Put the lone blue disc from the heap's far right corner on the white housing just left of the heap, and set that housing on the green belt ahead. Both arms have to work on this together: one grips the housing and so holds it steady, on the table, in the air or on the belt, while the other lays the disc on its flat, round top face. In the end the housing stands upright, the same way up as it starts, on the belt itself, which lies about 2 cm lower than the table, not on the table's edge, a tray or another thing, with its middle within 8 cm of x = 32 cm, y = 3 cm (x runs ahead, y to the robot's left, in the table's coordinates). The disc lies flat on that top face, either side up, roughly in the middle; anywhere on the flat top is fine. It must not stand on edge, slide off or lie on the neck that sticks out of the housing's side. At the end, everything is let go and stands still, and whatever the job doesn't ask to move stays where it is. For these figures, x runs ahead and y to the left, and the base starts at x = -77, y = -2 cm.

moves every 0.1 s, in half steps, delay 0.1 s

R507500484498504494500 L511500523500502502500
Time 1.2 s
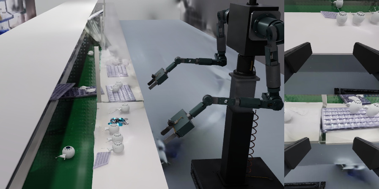C521 R513694814426567498494496600080e652647822 L526692603425566494490499600080e667648610 E500545

R514498467497510490500 L526508538498504502500
R524498439491518483500 L544510567500506504500
R533498420489522477500 L556510590498508506500
R536496408490524475500 L562514600500510506500
R538496402488526475500 L564514602500510504500e568488536
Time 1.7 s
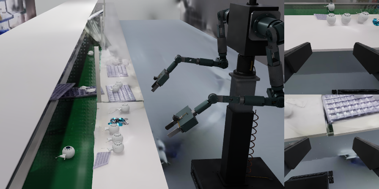C521 R521696801439579505509501600080e650647804 L534691620421561497495499600080e677647620 E500545

R538496402488526475500 L564514602500508504500e566484532
R536496400486526473500e466480440 L564514604498510506500
R536496404488526473500e460482463 L564514602498510506500
R536496406490524473500 L564514602500510506500e561470552
R536496404488524473500 L564516602500510506500e557466548
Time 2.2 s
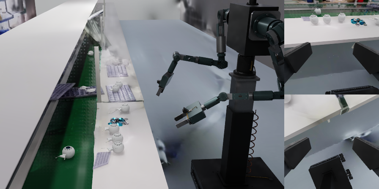C521 R532696777464593509535505594080e642642783 L548690648416554504503498600080e694642635 E500545

R536496398488524473500e458474459 L564514604498510506500
R536496402488524475500e457478477 L566514602498508504500
R534496410490522475500 L566516602500508504500e539474512
R527496424491520479500 L556512592498510506500e529490488
R522496431491516481500e467484490 L551512577498510506500
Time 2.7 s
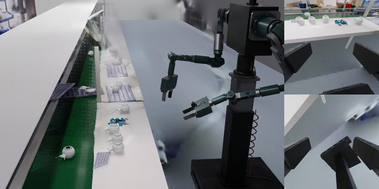C521 R543696751490599504557502582080e632635771 L562691675412547510511498599080e705633647 E500545

R517498451493512486500e469494508 L538512557498506502500
R508496470496508494500 L526508538498504502500
R503498484 L517508517e489520451
R500498494e496502508 L508506504e490516461
Re495504510 L506506504
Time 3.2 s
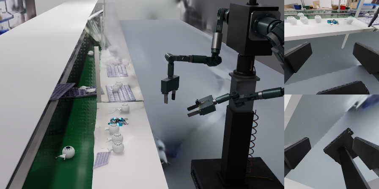C521 R547696742500600501564500577080e627632769 L570693687412545514514497599080e707635639 E500545

L506508498
L504506498
L504506498
L504504500
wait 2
B505501500
B509502499
B514503499
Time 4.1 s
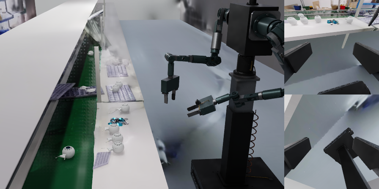C521 R546696742500600500564500577080e626633770 L569693687412545514515498599080e706636638 E500545

B517504500
B519504500
B519504500
B519504500
B519505500
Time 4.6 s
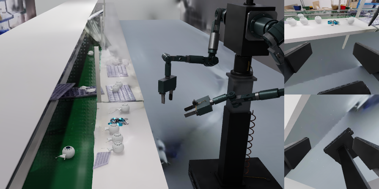C521 R541696741500600500564500577080e621633769 L564693686412545514515498599080e701636637 E500545

B519505500
B519505500
B519505500
B519505500
B519505500
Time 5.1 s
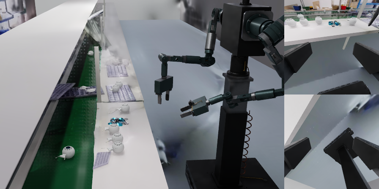C521 R535696740500600500564500577080e615633768 L558693684412545514515498599080e695636635 E500545

B519504500
B519504500
B519504500
B519505500
B519505500
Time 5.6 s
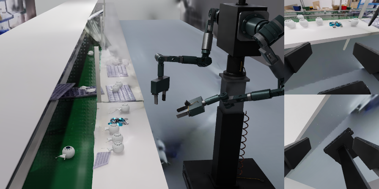C521 R529696738500600500564500577080e609633766 L552693683412545514515498599080e689636634 E500545

B519505500
B519505500
B519505500
B519505500
B519505500
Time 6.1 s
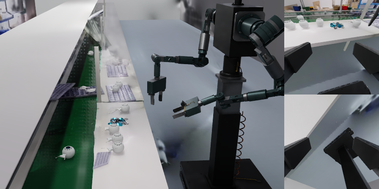C521 R523696736500600500564500577080e603633765 L546693681412545514515498599080e683636632 E500545

B519504500
B519504500
B518504500
B518505500
B518505500
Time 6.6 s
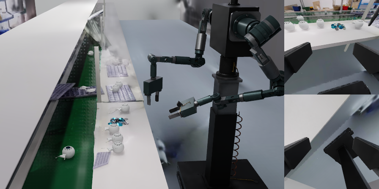C521 R517696735500600500564500577080e597633763 L540693679412545514515498599080e677636630 E500545

B519505500
B519505500
B519505500
B519505500
B519505500
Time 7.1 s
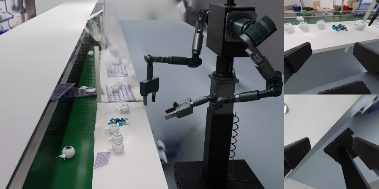C521 R511696733500600500564500577080e591633762 L534693678412545514515498599080e671636629 E500545

B519504500
B519504500
B519504500
B519505500
B519505500
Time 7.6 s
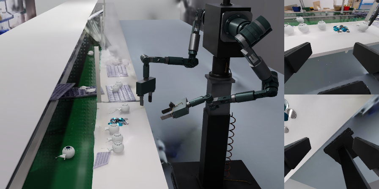C521 R505696732500600500564500577080e585633760 L528693676412545514515498599080e665636627 E500545

B519505500
B519505500
B519505500
B519505500
B519505500
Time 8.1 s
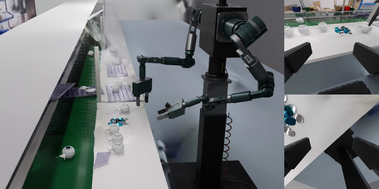C521 R500696730500600500564500577080e579633758 L522693675412545514515498599080e659636626 E500545

B519504500
B519504500
B519504500
B519505500
B519505500
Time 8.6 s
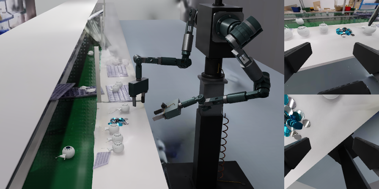C521 R494696729500600500564500577080e573633757 L516693673412545514515498599080e653636624 E500545

B519505500
B519505500
B519505500
B519505500
B519505500
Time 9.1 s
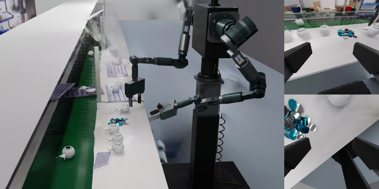C521 R488696727500600500564500577080e567633755 L510693672412545514515498599080e647636623 E500545

B518504500
B518504500
B518504500
B519505500
B519505500
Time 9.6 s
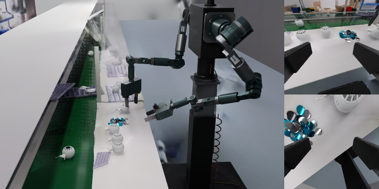C521 R482696726500600500564500577080e562633754 L505693670412545514515498599080e641636621 E500545

B519505500
B519505500
B519505500
B519505500
B519505500
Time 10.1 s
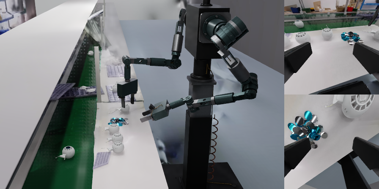C521 R476696724500600500564500577080e556633752 L499693668412545514515498599080e635636619 E500545

B519505500
B519504500
B519504500
B519504500
B519505500
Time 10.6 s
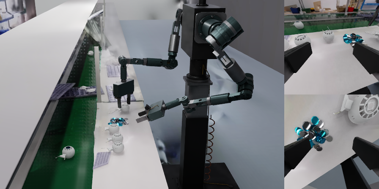C521 R470696722500600500564500577080e550633751 L493693667412545514515498599080e629636618 E500545

B519505500
B519505500
B519505500
B519505500
B519505500
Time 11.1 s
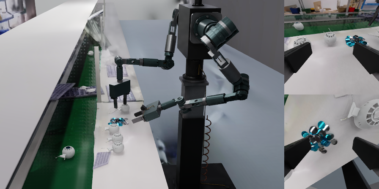C521 R464696721500600500564500577080e544633749 L487693665412545514515498599080e623636616 E500545

B519505500
B519505500
B519504500
B519504500
B519504500
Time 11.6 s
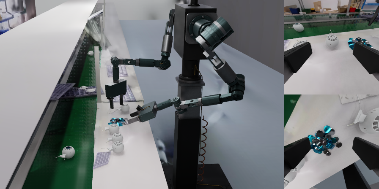C521 R458696719500600500564500577080e538633748 L481693664412545514515498599080e617636615 E500545

B519505500
B514504500
B509503500
hold
hold
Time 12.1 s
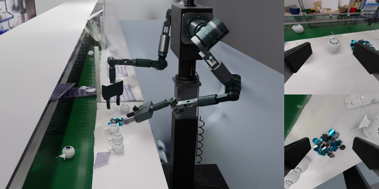C521 R453696718500600500564500577080e533633746 L476693663412545514515498599080e612636613 E500545

hold
hold
R496522506500496500460 L488518503
R491542509500492500460 L477538509
R489562513500488498476e473514550 L465554514e423542457
R487578515500486498490e464516562 L455566517498502500500e401546452
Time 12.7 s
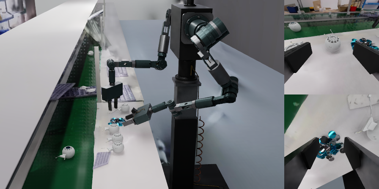C521 R452702718500600500560500580042e532633748 L473699664412545514515498599080e607639612 E500545

R489566517504488500500 L457552519
R497548512502492500500 L471538512
R500524502e487502521 L484518505
R502504500e489502517 L496504502e483506487
Le491504487
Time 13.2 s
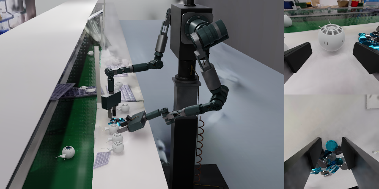C521 R450715721500600500554500584036e527636758 L466710667412546514516499599080e591646606 E500545

hold
hold
hold
R498508500 L490502501
R496516502 L480504503
R500514502 L474506504
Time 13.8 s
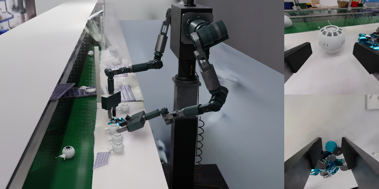C521 R450716721500600500554500584036e526636759 L464710668412545515516500599080e589646604 E500545

R500510500e482500525 L472506504e455510485
R502508498e482502529 L474504504e453510479
R502504504 L474502506
R506502498 L478500503
R508500495 L482502501
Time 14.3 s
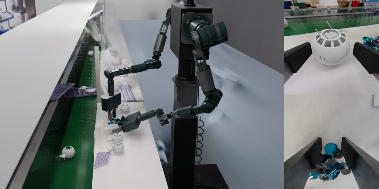C521 R450718721500600500554500584036e524636762 L458711669412545515516500599080e580648603 E500545

R508500495e493500518 L488502501e473504486
R506502496e489500521 L490500501e473504482
R502502502502500500474 L494498502500500500476
R502502500502498500474 L498498502500500500476
R502500502500500498491 L500500500500500500492
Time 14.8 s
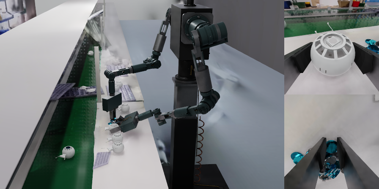C521 R451718720500600501554499584018e523636765 L455711669412545514516499599065e575648601 E500545

R500500500500500500493 L500500500500500500492
R500500500500500500493 L500500500500500500492
R500500500500500500493
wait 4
R498480500 L500488500
R496458500 L498478502500502500490
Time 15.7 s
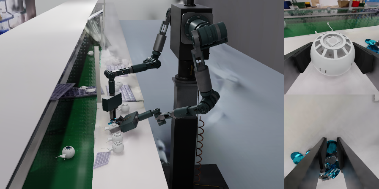C521 R452718720500600501554499584017e523636765 L455711669412546515516499599065e575649601 E500545

R495430486 L491474513500508500490
R494410472 L485470523500512500490e481502483
R493414445e467476482 L480480533500514500490e461502484
R495424424e460466471 L475490545500516502490
R494444409 L479494541500512502490
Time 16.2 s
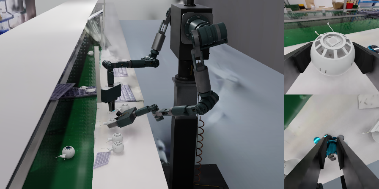C521 R451699712500600501554499584017e519633761 L451705675414545523525499597065e571649599 E500545

R494464397 L488502531500510500490
R496484404 L490502525500508500490e466498494
R499500414e461444457 L495502518e469498490
R498504436e461452476 L497498512
R496510462
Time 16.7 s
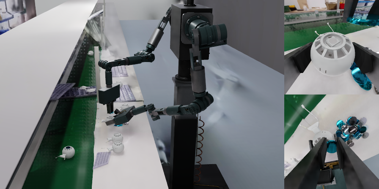C521 R450694688500600501554499584017e511621748 L449705683416545529532499595065e564649599 E500545

R497504480
R500498496
hold
hold
hold
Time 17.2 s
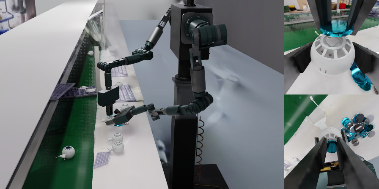C521 R450695684500600501554499584017e508617745 L448705683416545529532499595065e563649599 E500545

R500504496
R504510492
R506512494
R504512496e485494509
R502508498e481492513
R500506502
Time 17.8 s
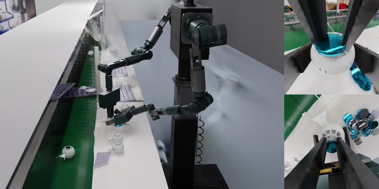C521 R451697682500600501554499584017e508616745 L448705683416545529532499595065e563649599 E500545

hold
hold
hold
hold
R500500500500500500515
R500500500500500500515
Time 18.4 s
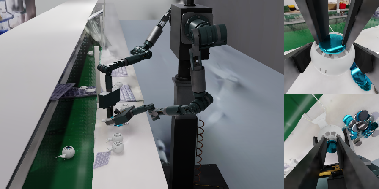C521 R451698683500600501554499584022e507616746 L448705683416545529532499595065e563649599 E500545

R500498500500500500505
hold
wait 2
R501476510
R503454522
R508454563
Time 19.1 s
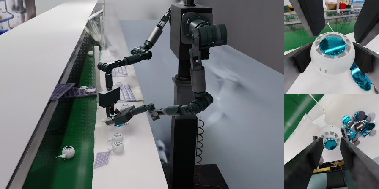C521 R451694684500600501554499584031e507618749 L448705683416545529532499595065e563649599 E500545

R514458597
R513476615e505554613
R510494625e505544617
R503496602
R501500580
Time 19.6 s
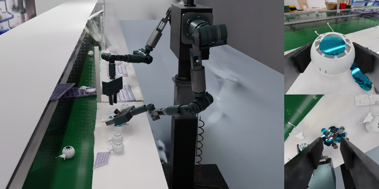C521 R454687710500600501554499584031e509629771 L448705683416545529532499595065e564649599 E500545

R501502544
R499502514
hold
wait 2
L486500495
L473500490
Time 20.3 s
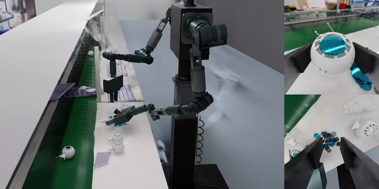C521 R454687718499600501554499584031e510632779 L448705683416545529532499595065e562648599 E500545

L451498485
L437498480
L421496475e431488486
L412496472e419482485
L409496474
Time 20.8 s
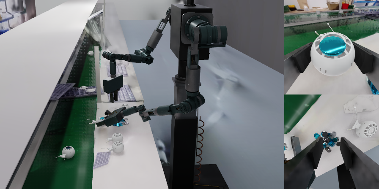C521 R454687718499600501554499584031e510632779 L433705678416545529532499595065e551646598 E500545

L414502472
L423510475
L433516480
L453522487
L469530490
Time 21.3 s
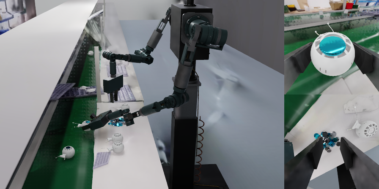C521 R454687718499600501554499584031e510632779 L413709672416545529532499595065e533640599 E500545

L482528493
L492522495e462478504
L498516500e474484502
L498510500
L498506500
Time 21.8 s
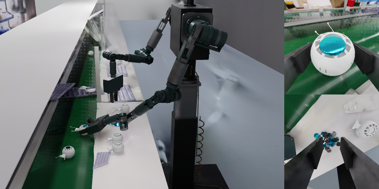C521 R454687718499600501554499584031e510632779 L410715671416545529533499595065e522634601 E500545

L500504500
hold
hold
hold
hold
L500500500500502500516
